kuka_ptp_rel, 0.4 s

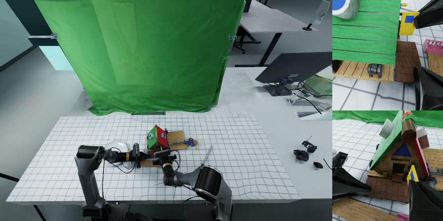R joints 64 110 -43 60 -52 -29, 305 1 68, 84 24 -48, 28 -96 1, 3. L joints -2 119 -37 82 -64 -15, 296 94 22, 20 -88 -42, -97 -23 0, 0. Camera -58 -43 899, 65 2 -76, 2 -100 -1

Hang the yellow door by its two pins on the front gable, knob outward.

R: PTP_REL {A1 -0.08, A2 -0.20, A3 -0.05, A4 0.12, A5 0.06, A6 -0.28}
R: GRIP(0.0)
